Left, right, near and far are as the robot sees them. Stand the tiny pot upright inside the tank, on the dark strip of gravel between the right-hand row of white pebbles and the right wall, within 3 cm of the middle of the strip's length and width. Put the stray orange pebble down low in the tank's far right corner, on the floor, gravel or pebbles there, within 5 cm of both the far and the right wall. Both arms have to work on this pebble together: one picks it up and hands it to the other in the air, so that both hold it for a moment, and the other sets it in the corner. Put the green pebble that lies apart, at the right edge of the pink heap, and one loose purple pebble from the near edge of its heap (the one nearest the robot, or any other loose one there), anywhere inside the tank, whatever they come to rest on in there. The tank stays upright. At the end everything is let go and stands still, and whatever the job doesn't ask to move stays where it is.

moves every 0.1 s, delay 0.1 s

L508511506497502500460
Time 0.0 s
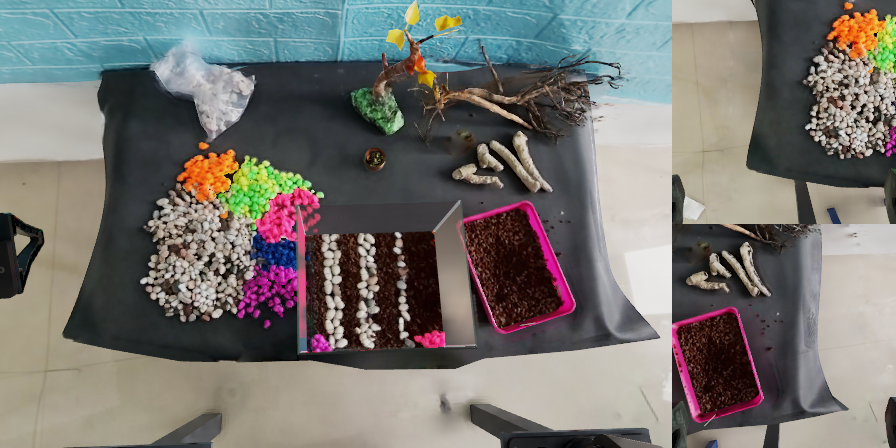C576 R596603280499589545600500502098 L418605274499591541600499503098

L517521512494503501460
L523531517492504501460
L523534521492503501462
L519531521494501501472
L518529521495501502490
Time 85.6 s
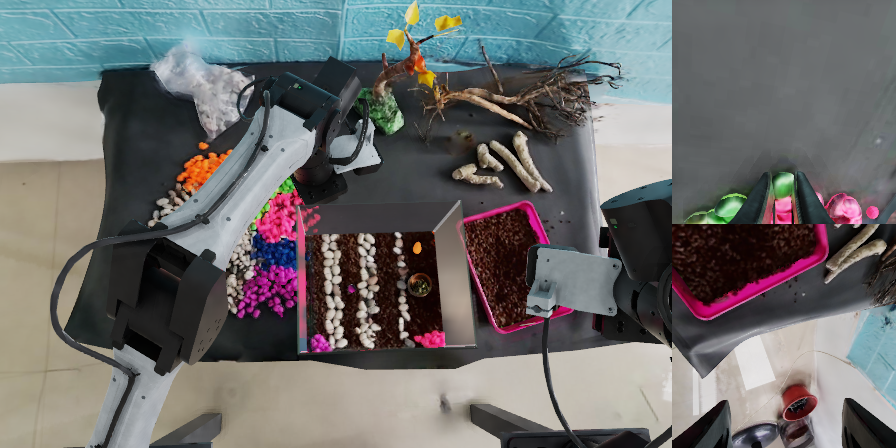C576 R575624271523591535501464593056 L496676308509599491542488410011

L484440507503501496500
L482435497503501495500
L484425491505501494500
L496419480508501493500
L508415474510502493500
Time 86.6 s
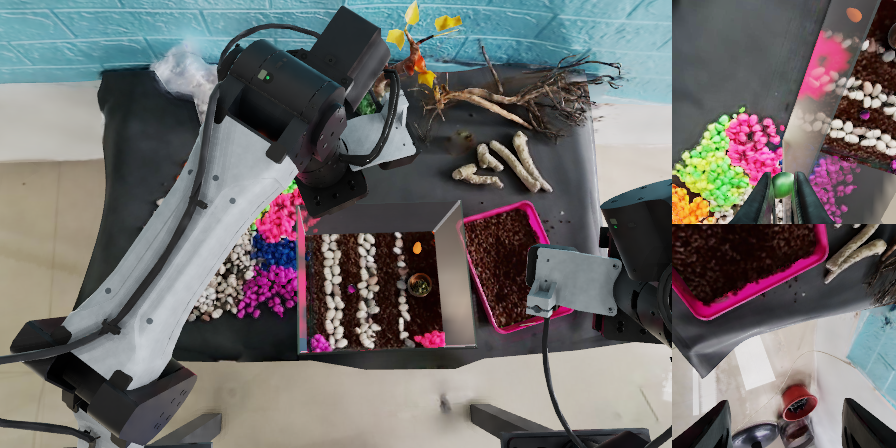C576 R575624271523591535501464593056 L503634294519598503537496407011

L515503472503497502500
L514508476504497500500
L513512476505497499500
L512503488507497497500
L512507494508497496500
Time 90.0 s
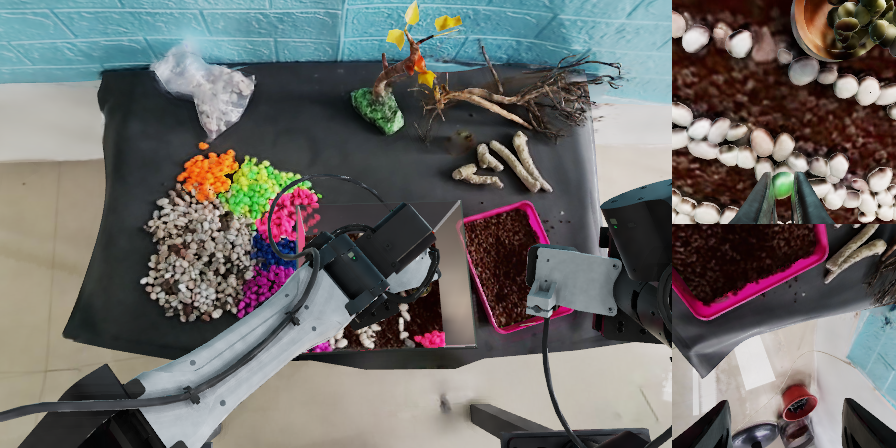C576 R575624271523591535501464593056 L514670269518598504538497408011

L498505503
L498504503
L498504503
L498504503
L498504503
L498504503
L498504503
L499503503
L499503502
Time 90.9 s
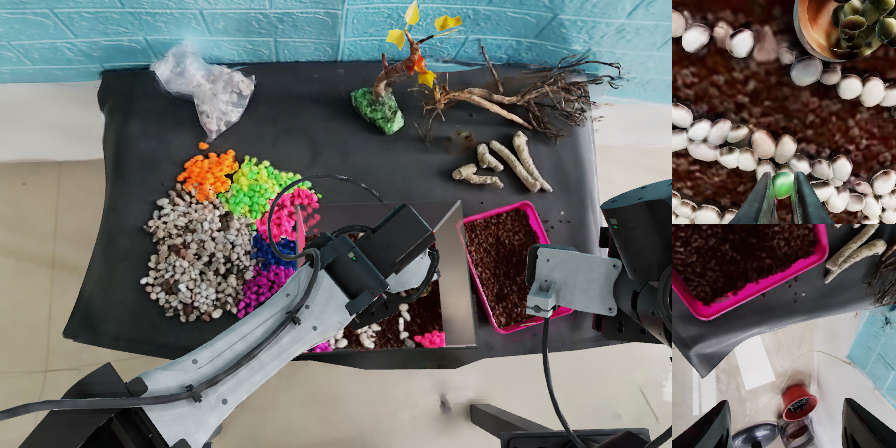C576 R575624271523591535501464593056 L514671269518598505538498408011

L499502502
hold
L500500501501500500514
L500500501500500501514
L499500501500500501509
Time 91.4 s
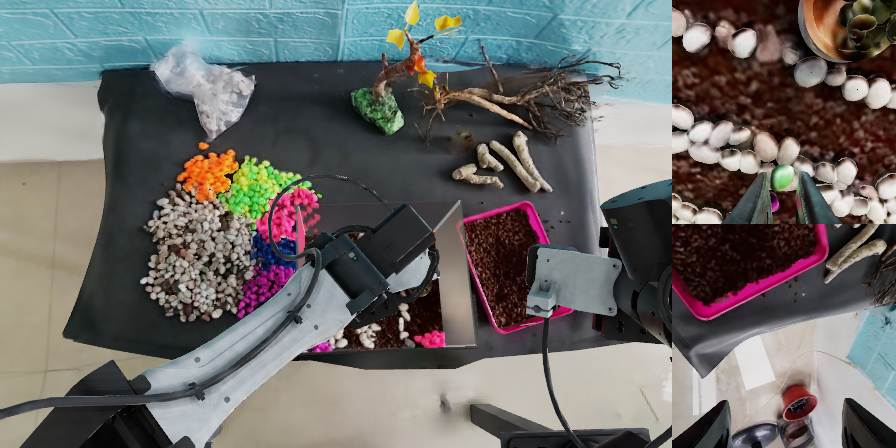C576 R575624271523591535501464593056 L514671270517598505539498408020

hold
hold
hold
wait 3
L501498500
L501498501
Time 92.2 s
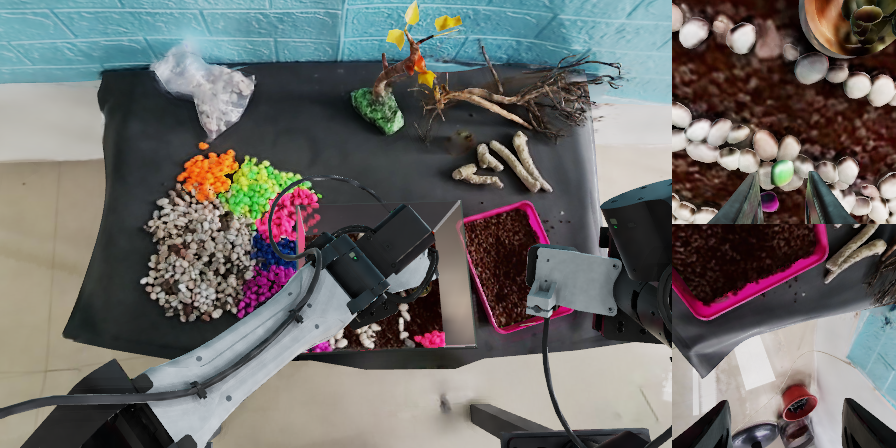C576 R575624271523591535501464593056 L514672269517598505539498408024

L502498501
L501498501
L502498501
L501499501
L502498501
L502498501
L501498501
L501499501
L501499501
L502499501
L501499501
L501499501
L501498502
L502498501
L502498501
L502499501
L501498501
L501498501
L501498501
L501498501
L499482500
L497466499
L494445499
L490428497
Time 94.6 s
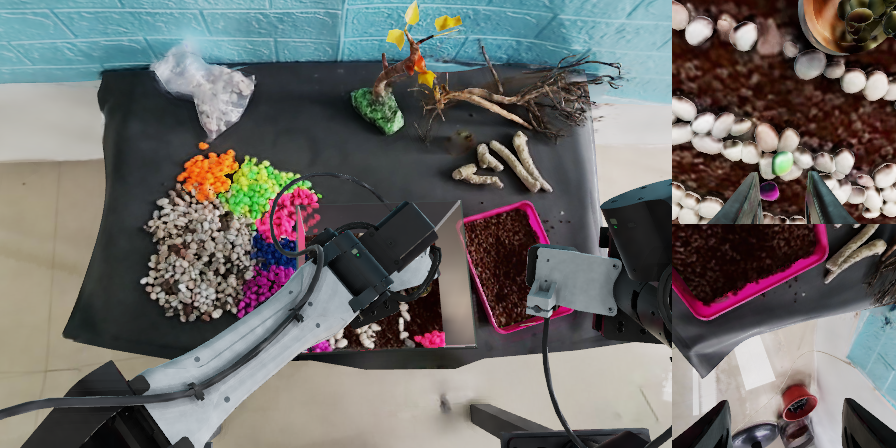C576 R575624271523591535501464593056 L513669269515599504539498408024

L481417495
L472415493
L455426490
L443436488
L440454486497501502500
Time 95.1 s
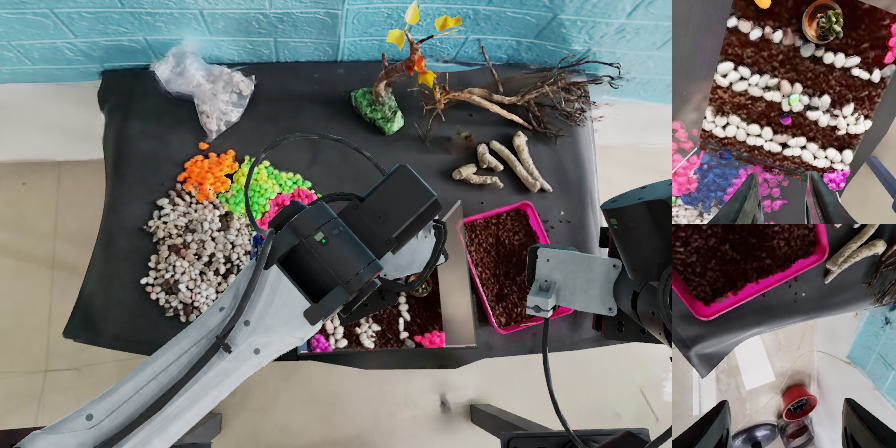C576 R575624271523591535501464593056 L508641271518598508539500408024

L445465486498502501500
L451473486498503500500
L465483486498504499500
L465489487497503499500
L462492487497503499500
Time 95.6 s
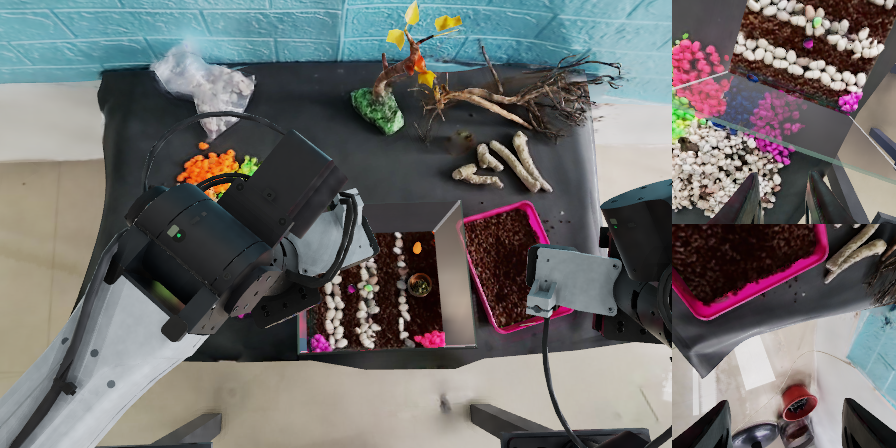C576 R575624271523591535501464593056 L488628269516598508540501409024

L457491488498503498500
L465490488499503498500
L471491488500504497500
L477494488499504497500
L477497489498503497500
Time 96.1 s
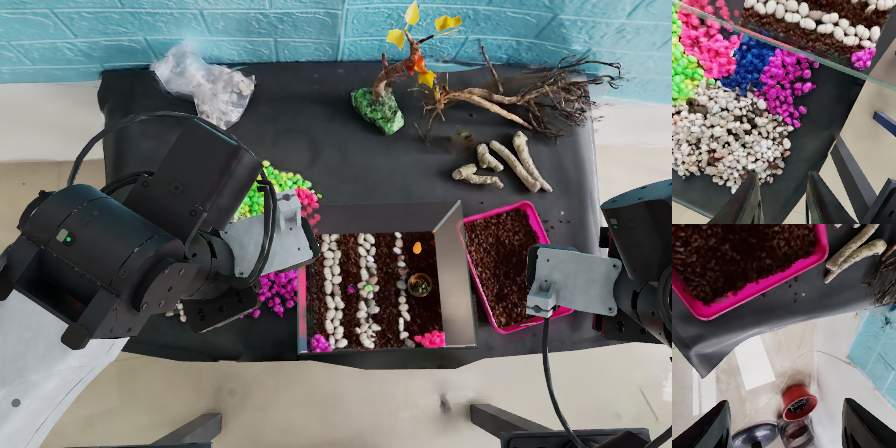C576 R575624271523591535501464593056 L474626268515599507541500409024

L481496490499503497500
L485496489499503497500
L488496489499503497500
L490496490499503497500
L491496490499502497500
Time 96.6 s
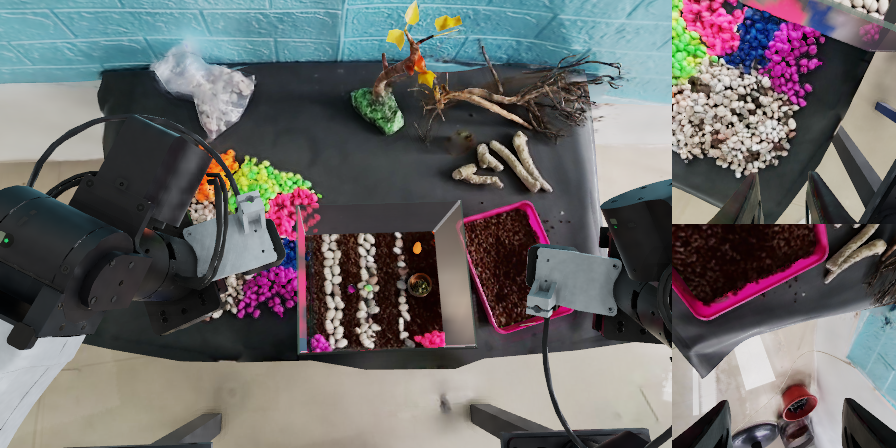C576 R575624271523591535501464593056 L467625267515599506540500408024

L491497490499502497500
L491497490499502497500
L493497491499502497500
L497497491500502497500
L500497491500502496500
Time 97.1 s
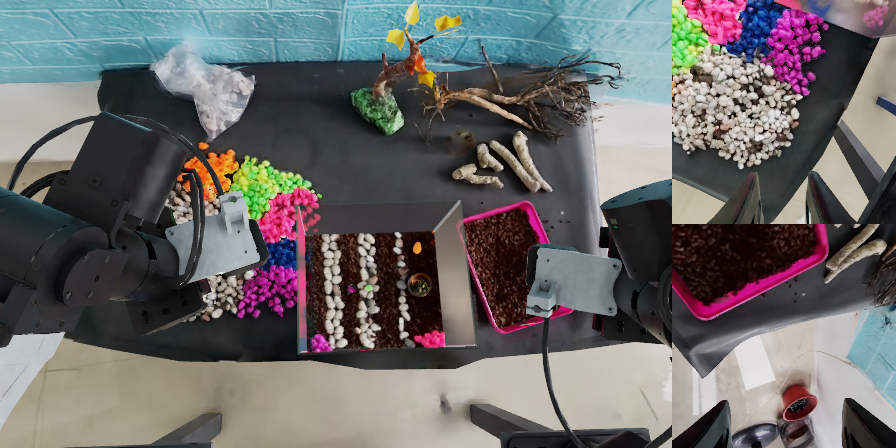C576 R575624271523591535501464593056 L463625267515599506539499408024

L501497491500501496500
L501497492500501496500
L501497492500501497500
L500498492499501497500
L500498492499501497500
L501498492499500497500
L501498493500500497500
L501498493500500497500
L501498493500500497500
L501498493500500497500
L501498493500500497500
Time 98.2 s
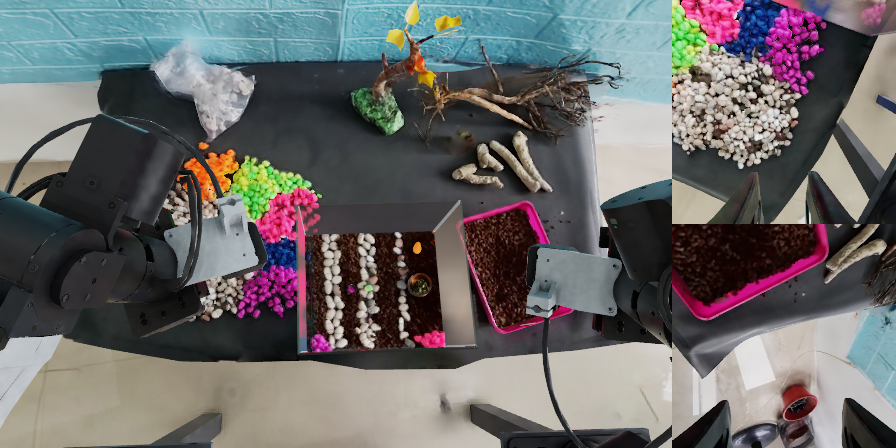C576 R575624271523591535501464593056 L463625267515599505538499408024

L501497494500500497500
L501497497
hold
hold
hold
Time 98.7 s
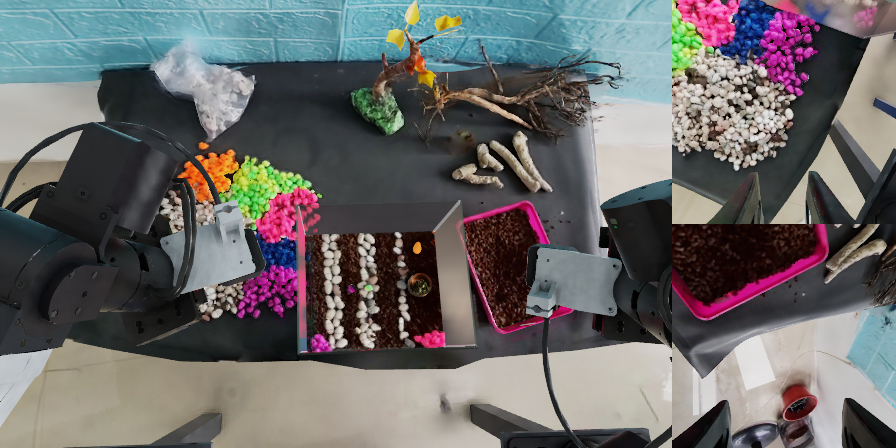C576 R575624271523591535501464593056 L464624265517598506538499408024

hold
hold
hold
hold
hold
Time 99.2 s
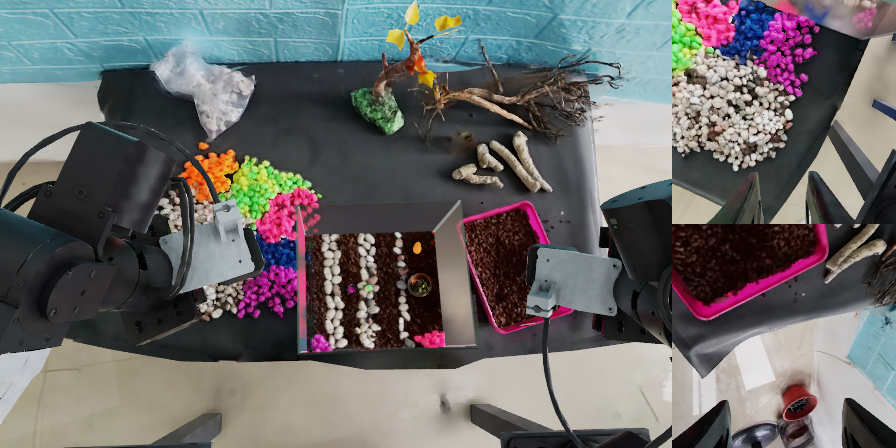C576 R575624271523591535501464593056 L464624265518598506538498408024

hold
hold
hold
hold
hold
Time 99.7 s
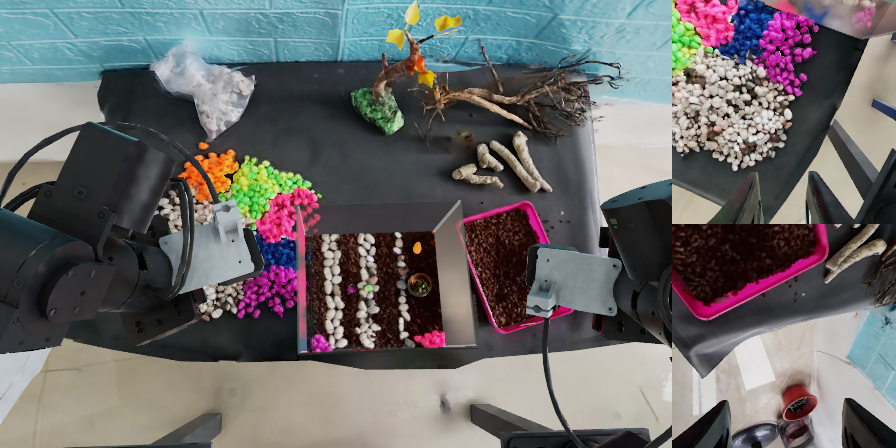C576 R575624271523591535501464593056 L464624265518598505538498408024

done
